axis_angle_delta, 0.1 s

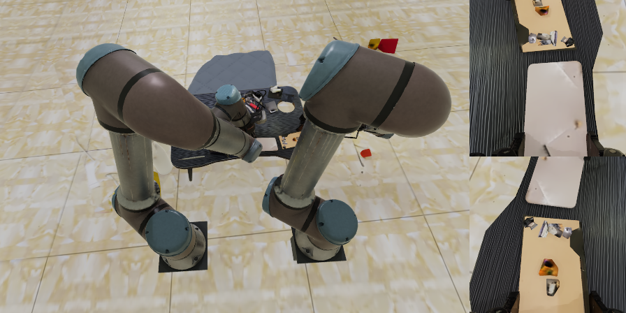R 419 -258 9, -5 35 -94, 98 18 2, 71. L 395 -53 15, -5 -33 -94, -100 3 4, 63. Camera -172 47 930, 49 -1 -87, -6 -100 -2

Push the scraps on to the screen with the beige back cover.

right position: 0.0 0.0 -0.1; rotation: -0.85 0.34 -0.39 0.1; gripper: 6.3
left gripper: 5.5
